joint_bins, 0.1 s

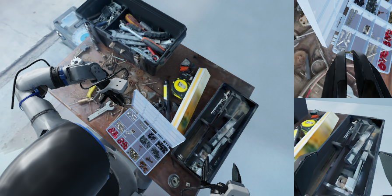R joints 5 -20 -56 -35 15 53 71, 228 -277 142, 89 36 -27, 36 -93 -4, 82. L joints -45 90 -43 -24 -60 37 -56, 204 115 89, -5 -70 -71, -94 -21 27, 9. Camera 116 -68 680, 26 19 -95, 60 -80 0

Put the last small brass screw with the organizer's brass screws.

128 128 128 128 128 128 128 255 127 123 133 117 122 140 134 0
